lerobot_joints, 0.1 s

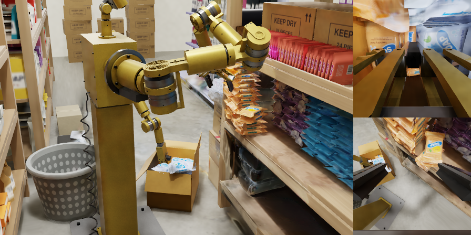R joints 10 61 34 -114 82 110 62, 404 -170 232, 48 30 -82, 54 -84 0, 90. L joints 64 65 -3 -49 -37 32 -36, 356 411 -488, 15 -3 -99, -54 -84 -5, 0. Camera -385 -1592 687, 35 87 -34, 93 -38 0
{"right_j1.pos": 10.5, "right_j2.pos": 61.3, "right_j3.pos": 34.2, "right_j4.pos": -113.6, "right_j5.pos": 81.8, "right_j6.pos": 109.8, "right_j7.pos": 62.1, "right_grip.pos": 99, "left_j1.pos": 64.4, "left_j2.pos": 64.6, "left_j3.pos": -2.6, "left_j4.pos": -49.3, "left_j5.pos": -36.8, "left_j6.pos": 31.8, "left_j7.pos": -36.5, "left_grip.pos": 0}

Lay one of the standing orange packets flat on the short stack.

{"right_j1.pos": 10.3, "right_j2.pos": 61.0, "right_j3.pos": 34.1, "right_j4.pos": -113.7, "right_j5.pos": 81.8, "right_j6.pos": 109.8, "right_j7.pos": 62.1, "right_grip.pos": 100, "left_j1.pos": 64.5, "left_j2.pos": 65.1, "left_j3.pos": -2.4, "left_j4.pos": -48.7, "left_j5.pos": -37.0, "left_j6.pos": 31.5, "left_j7.pos": -36.3, "left_grip.pos": 0}
